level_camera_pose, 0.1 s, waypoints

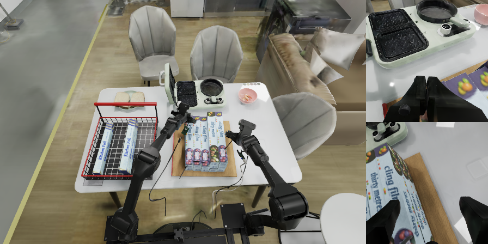R 274 859 493, 6 80 60, 93 18 -33, 84. L 17 944 708, 36 59 72, 90 0 -44, 0. Camera 1055, -1 82 57, 100 1 0
R568715373506580560593518467084 L504736427536559572590500456000

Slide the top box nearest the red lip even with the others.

R568715373507580560593517467083 L504735427536560571589500455000
